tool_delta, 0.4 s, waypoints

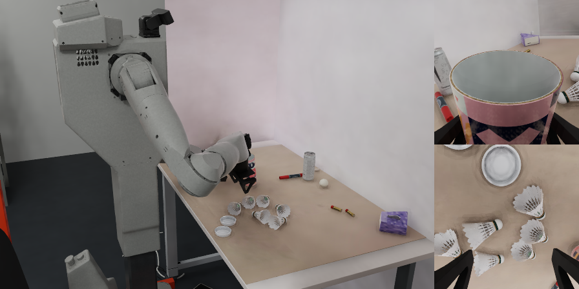R 97 776 1639, 3 97 26, -48 -21 85, 75. L 150 831 1969, 92 2 -40, -39 19 -90, 68. Camera 941, 0 34 94, 100 0 0

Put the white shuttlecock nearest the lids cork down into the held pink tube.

R516522521502492447501 L511549536475507522493
